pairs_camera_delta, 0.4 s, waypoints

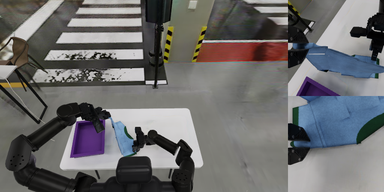R -74 474 1294, -21 65 73, 97 2 25, 12. L -253 143 1052, 29 23 93, -81 57 12, 12. Camera 1313, 0 -65 -76

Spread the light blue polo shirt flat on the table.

R: position x=+61 y=+11 z=-16 rotation rx=-0.4 ry=+0.0 rz=+0.0 grip=-12 | L: position x=+11 y=+22 z=+26 rotation rx=-1.9 ry=-3.7 rz=+4.4 grip=-12
